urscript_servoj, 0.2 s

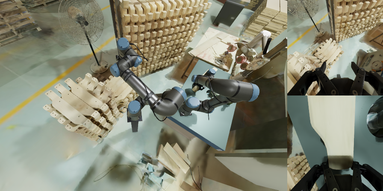R joints -108 -80 -143 -48 92 35, 256 -510 50, -1 0 -100, -80 -60 0, 63. L joints -47 -53 -110 -85 72 40, 373 346 424, 49 0 -87, -1 -100 -1, 88. Camera -391 309 1113, 49 -11 -87, -11 -99 7
servoj([-1.8814, -1.3994, -2.4908, -0.8380, 1.5982, 0.6156]) # right
rq_move(72) # right
servoj([-0.8149, -0.9293, -1.9162, -1.4878, 1.2602, 0.6977]) # left
rq_move(0) # left

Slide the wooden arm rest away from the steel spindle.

servoj([-1.8605, -1.4178, -2.4735, -0.8335, 1.6002, 0.6642]) # right
rq_move(191) # right
